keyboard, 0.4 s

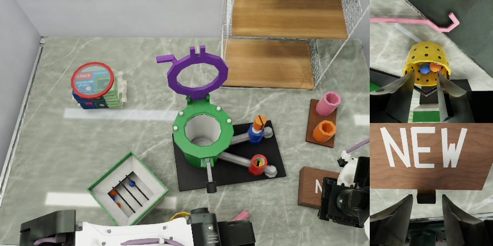R 349 824 128, 5 97 25, 98 0 -21, 44. L -10 803 79, -1 100 1, -75 0 -66, 31. Camera 869, -3 90 43, 100 3 0

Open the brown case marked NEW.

R> x9 L> x1
